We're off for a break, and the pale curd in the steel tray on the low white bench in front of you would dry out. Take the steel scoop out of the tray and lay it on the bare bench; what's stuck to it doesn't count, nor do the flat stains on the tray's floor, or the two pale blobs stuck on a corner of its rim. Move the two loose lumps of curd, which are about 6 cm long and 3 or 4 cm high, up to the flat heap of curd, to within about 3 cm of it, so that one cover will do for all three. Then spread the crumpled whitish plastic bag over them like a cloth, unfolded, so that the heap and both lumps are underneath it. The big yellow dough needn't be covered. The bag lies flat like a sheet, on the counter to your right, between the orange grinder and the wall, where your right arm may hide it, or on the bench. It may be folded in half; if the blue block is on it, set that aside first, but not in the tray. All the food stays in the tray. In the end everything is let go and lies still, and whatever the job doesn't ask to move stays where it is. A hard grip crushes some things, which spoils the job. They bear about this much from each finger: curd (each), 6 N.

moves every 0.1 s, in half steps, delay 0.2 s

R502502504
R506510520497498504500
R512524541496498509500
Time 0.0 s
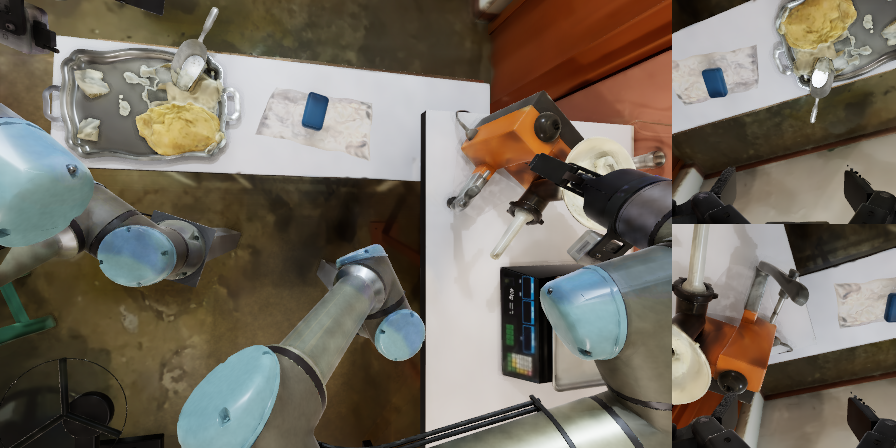C579 R613604280520587546406503534088 L453608336518588545406501535088

R516540566493496513500
R515556589492496515500
R506576614489494517500
R493598637485496519500
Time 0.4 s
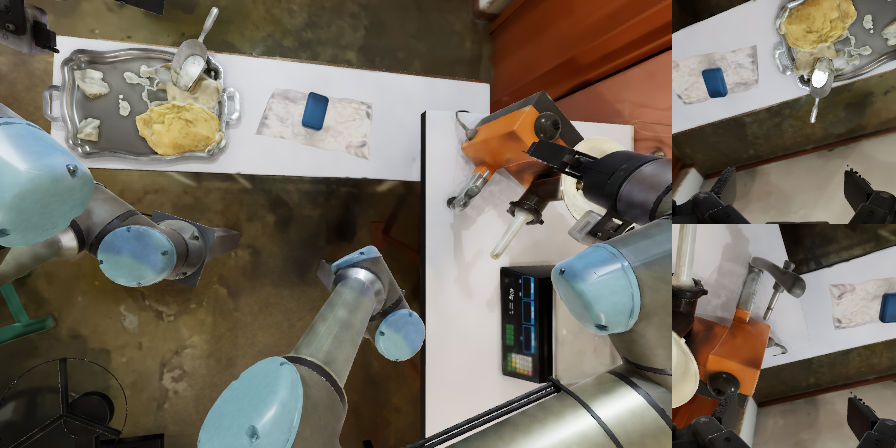C579 R615609288514589544405499532088 L453608336518588545406501535088

R473622656482494518500
R446646668480494517500
R414672673478494514500
R382692668476494510500
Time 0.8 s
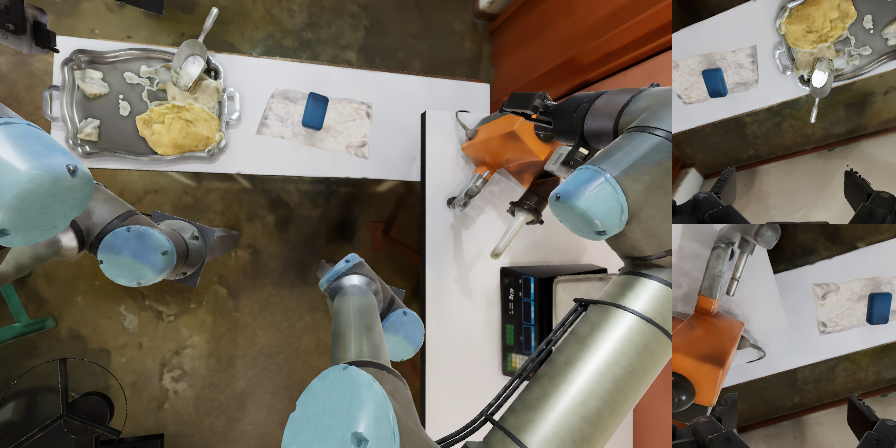C579 R612628312502594535405491530088 L453608336518588545406501535088

R353710656474494507500
R329720634475492504500
R382646580485496501500
R375646559487496500500
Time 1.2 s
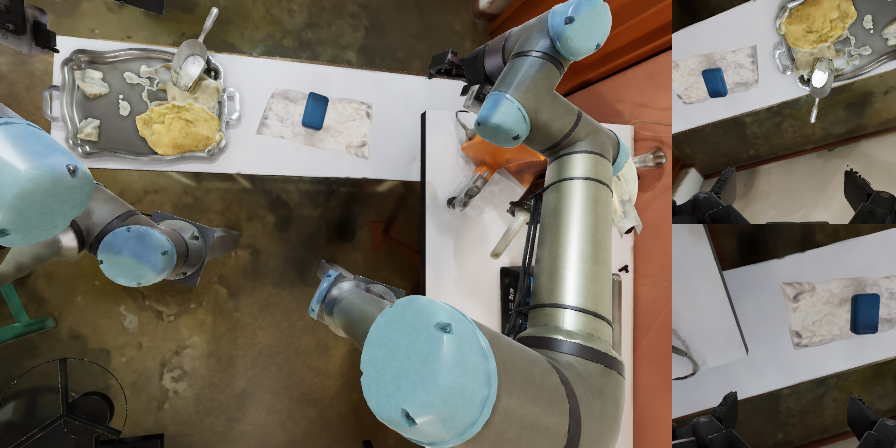C579 R587668345494598519404489527088 L453608336518588545406501535088

R359660546485496497500
R369646539486496498500
R376636522487496496500
R374638509488496495500
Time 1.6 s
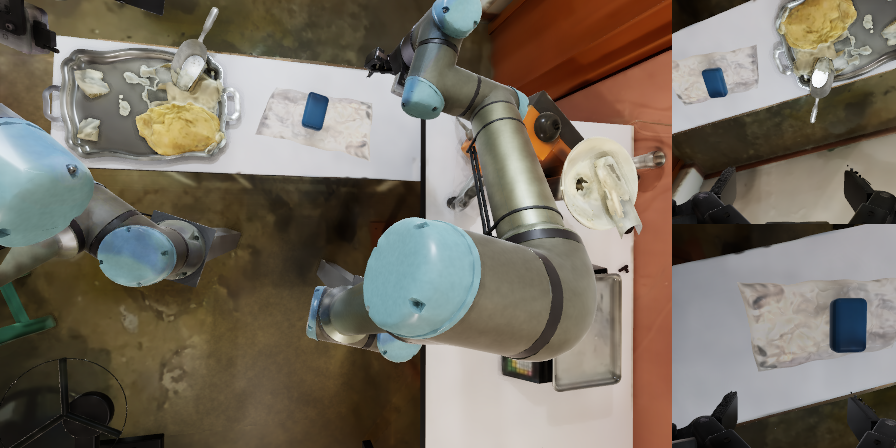C579 R566693353495599510404492526088 L453608336518588545406501535088

R335680500485494492500
R366648486490496494500
R400612485493498495500
R437570488
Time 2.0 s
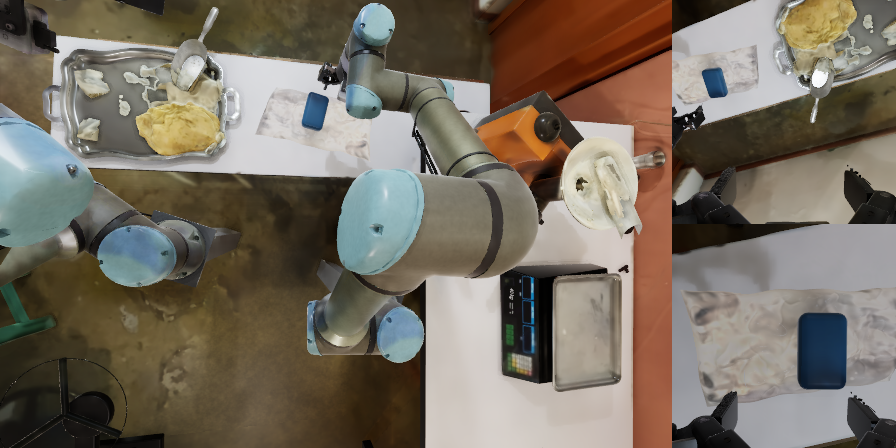C579 R539722354498600501403498524088 L453608336518588545406501535088

R473530496
R493506499
hold
hold
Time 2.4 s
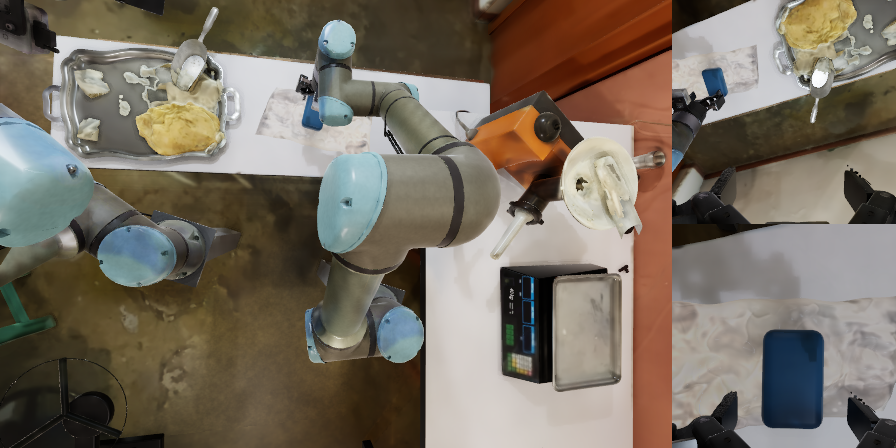C579 R531730352500600500403500523088 L453608336518588545406501535088

hold
L501504506
L499514523498496501500
L495532547495490503500
L490554575489486506500
L481576598487482505500
L466598617484478504500
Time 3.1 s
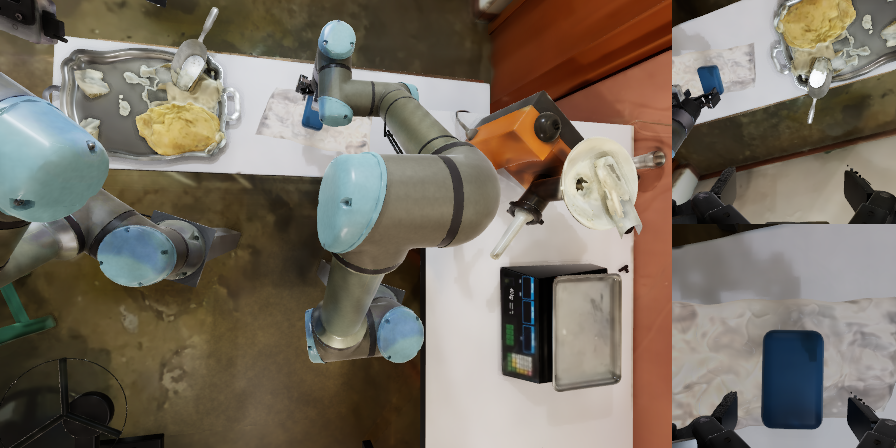C579 R531730352500600500403500523088 L453611341516588544405501532088

L445622628484474504500
L420650632479472504500
L394674630479470502500
L368698619476468501500
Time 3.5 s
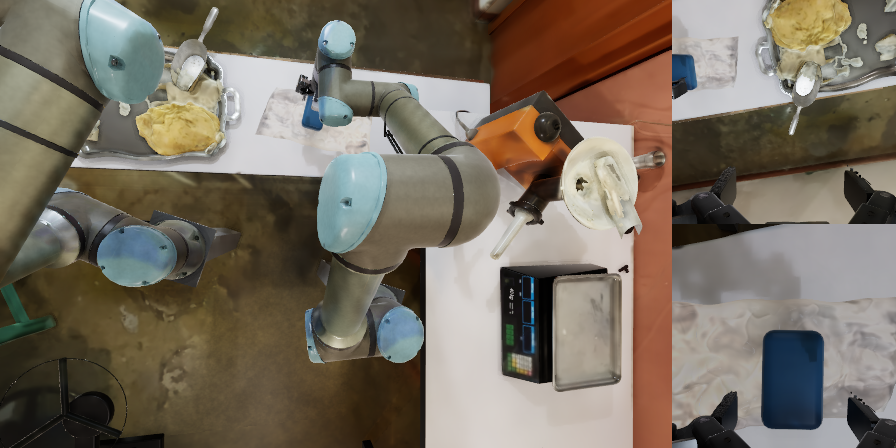C579 R531730352500600500403500523088 L444633364506593536401500516088

L347716600477466499500
L329730574478466498500
L317740543479466495500
L316740510478468493500
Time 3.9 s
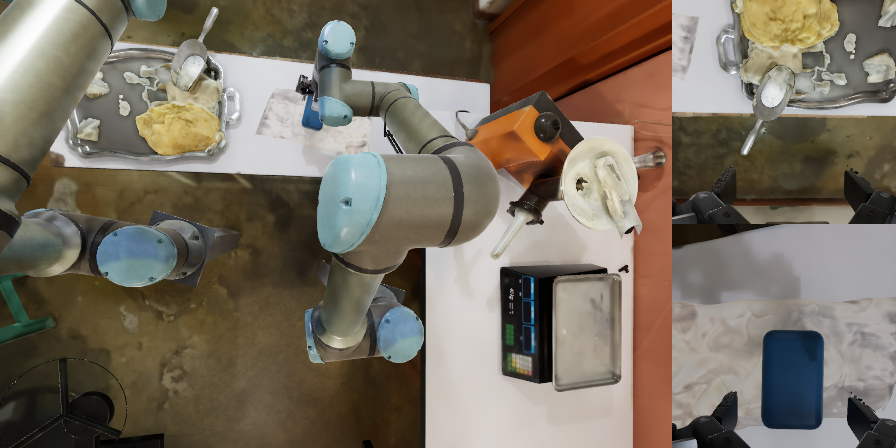C579 R531730352500600500403500523088 L422665382501597524400501498088

L323736480477470491500
L336720457482472491500
L357702442485474492500
L379678432486476491500
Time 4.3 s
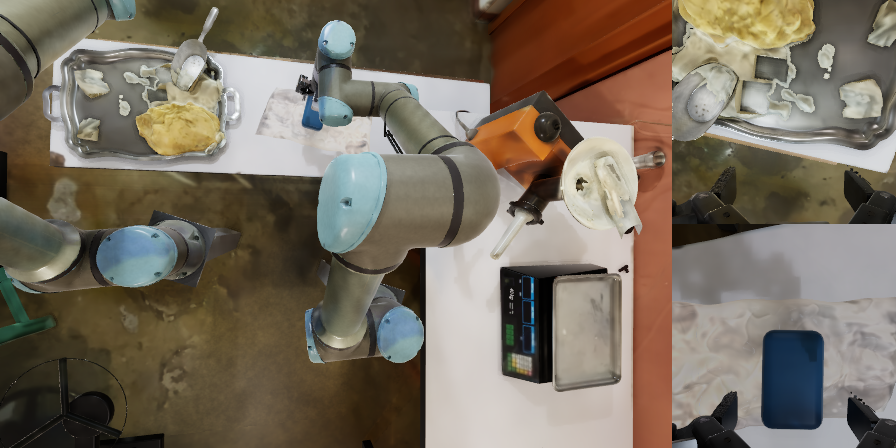C579 R531730352500600500403500523088 L390708383502599511402504478088

L408648431489480492500
L433608445493486495500
L461566464496492497500
L484530481
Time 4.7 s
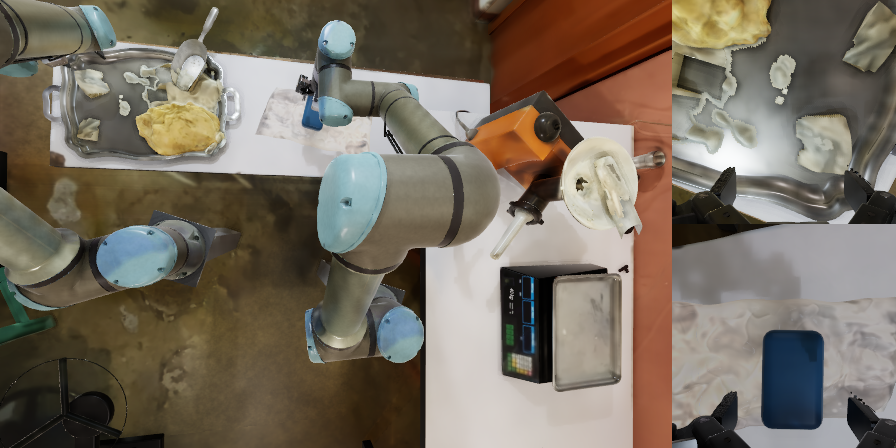C579 R531730352500600500403500523088 L369738372505600504407506464088

L495508496
hold
hold
hold
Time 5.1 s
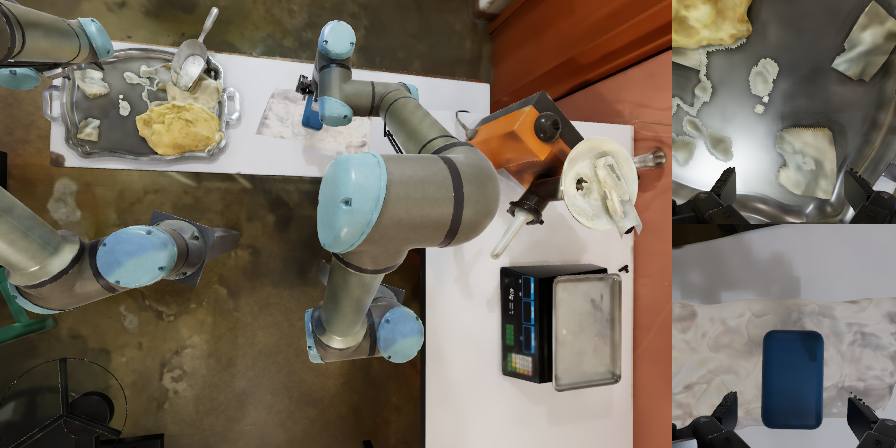C579 R531730352500600500403500523088 L366744369506600502408507462088

R500512500 L499512498
R497524499 L497522499
R497534499 L496530500
R495534498 L496530500500502500500
R497530499 L496526502
R497528499 L496528502
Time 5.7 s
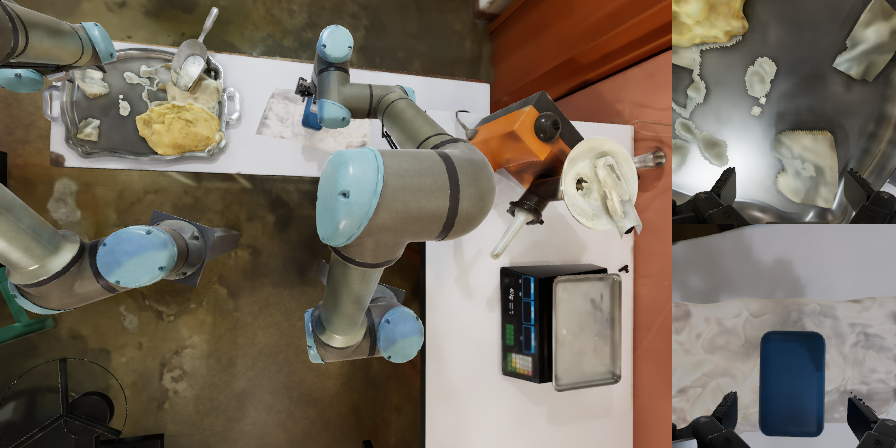C579 R531735352500600500403500523088 L365748368506600502408507462088

R500526500 L495528503500502500500
R498528501 L494532501
R498530501 L496532500500504500500
R498522501 L496522502
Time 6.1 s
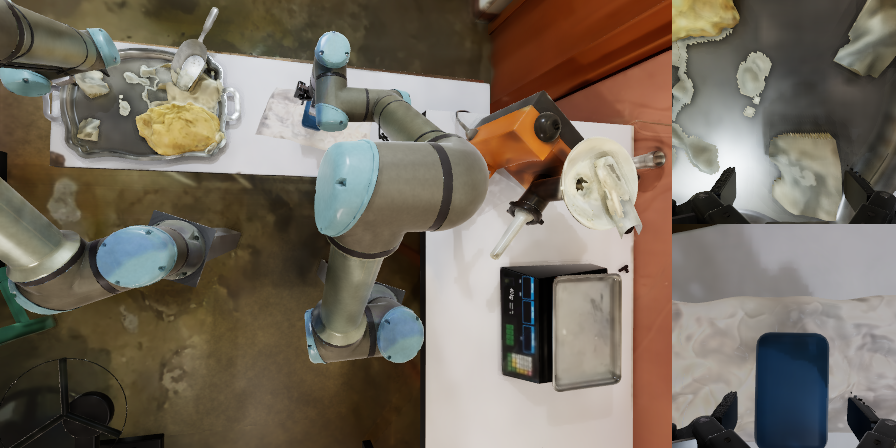C579 R530739352500600500403500523088 L365753368506600502407507463088

R501520502 L499516503
R499522503 L499512503
R499532503 L501516502
R499522503 L501510502
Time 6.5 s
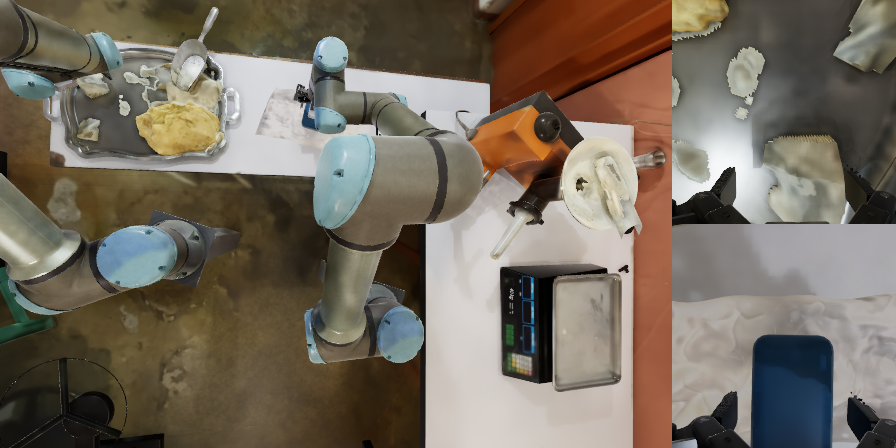C579 R530744352500600500403500523088 L364757368506600502407507465088

R501514502 L503510505
R501508502 L505510506
R501506502500500500484 L511510508
R501502502500500500484 L515506508
